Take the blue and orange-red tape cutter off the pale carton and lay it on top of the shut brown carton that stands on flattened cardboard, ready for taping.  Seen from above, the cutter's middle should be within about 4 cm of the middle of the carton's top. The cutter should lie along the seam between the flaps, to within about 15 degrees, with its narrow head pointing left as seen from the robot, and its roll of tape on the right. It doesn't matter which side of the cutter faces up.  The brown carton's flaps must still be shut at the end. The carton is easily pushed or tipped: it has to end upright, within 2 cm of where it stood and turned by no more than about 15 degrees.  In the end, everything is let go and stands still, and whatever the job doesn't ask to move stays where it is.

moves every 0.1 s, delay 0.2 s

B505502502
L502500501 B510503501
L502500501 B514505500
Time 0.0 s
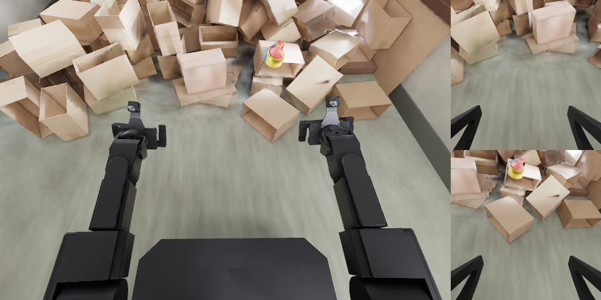C559 R575627353510551586599484498099e581606235 L436632351489555583599513504099e433607234

B517507500
L502500500 B519508500
L502500501 B519508500
B519508500
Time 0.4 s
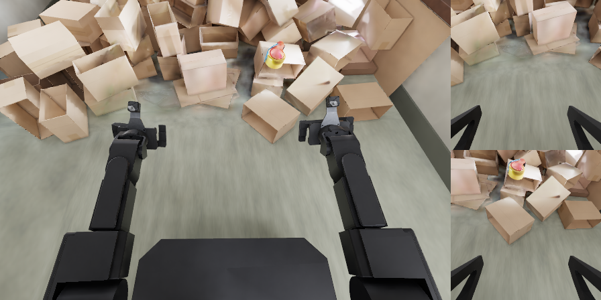C559 R575627353510551586599484498099e581606235 L436632351489555583599513504099e433607233

B519508500
B519508500
B519508500
B519508500
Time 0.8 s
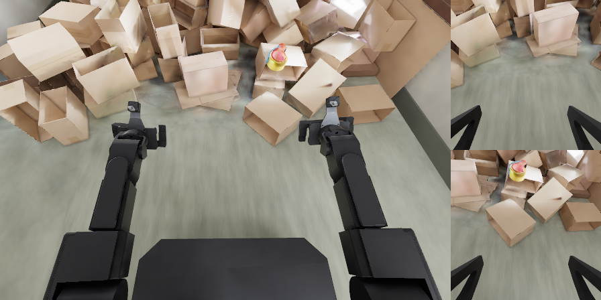C559 R575627353510551586599484498099e581606235 L436632351489555583599513504099e433607233

B519508500
B519508500
B519508500
B519508500
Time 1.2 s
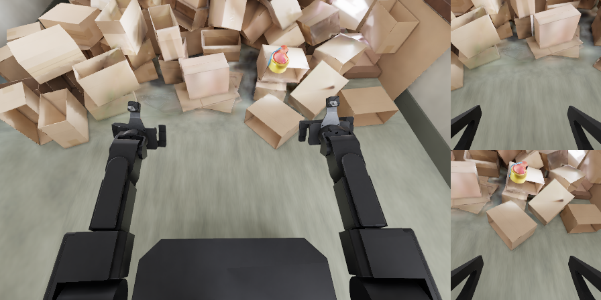C559 R575627353510551586599484498099e581606235 L436632351489555583599513504099e433607233

B519508500
B519508500
B519508500
B519508500
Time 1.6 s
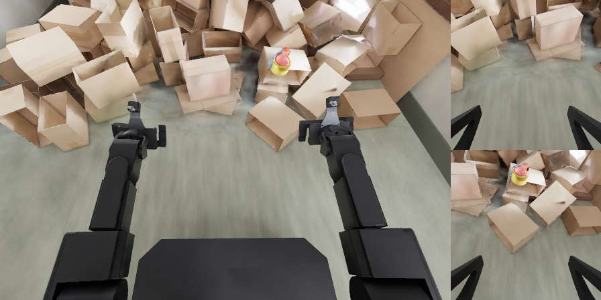C559 R575627353510551586599484498099e581606235 L436632351489555583599513504099e433607233

B519508500
B519508500
B519508500
B519508500
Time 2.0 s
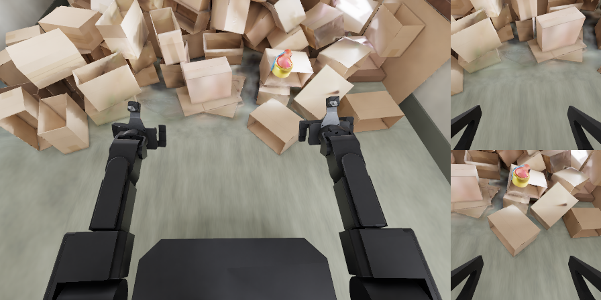C559 R575627353510551586599484498099e581606235 L436632351489555583599513504099e433607233

B519508500
B519508500
B519508500
B519508500
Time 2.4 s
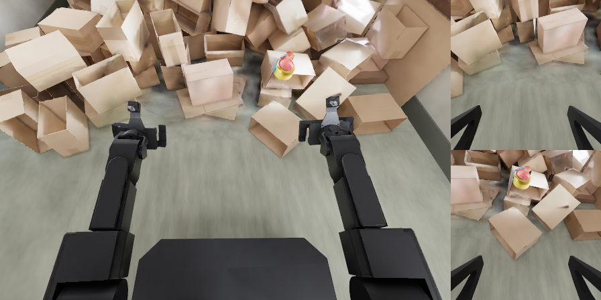C559 R575627353510551586599484498099e581606235 L436632351489555583599513504099e433607233

B519508500
B519508500
B519508500
B519508500
